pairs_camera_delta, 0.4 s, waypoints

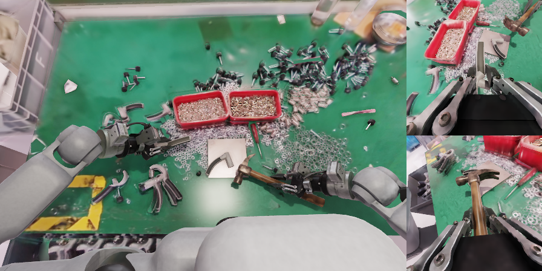R 231 157 811, -69 10 71, 39 -79 48, 26. L -109 29 799, 66 0 75, 34 89 -31, 21. Camera 888, 0 -34 -94

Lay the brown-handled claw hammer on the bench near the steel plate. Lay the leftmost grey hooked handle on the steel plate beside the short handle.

R: position x=-60 y=+31 z=-5 rotation rx=-0.6 ry=-3.8 rz=-8.8 grip=-26 | L: position x=+63 y=-4 z=+14 rotation rx=-0.6 ry=+1.4 rz=+4.1 grip=-21
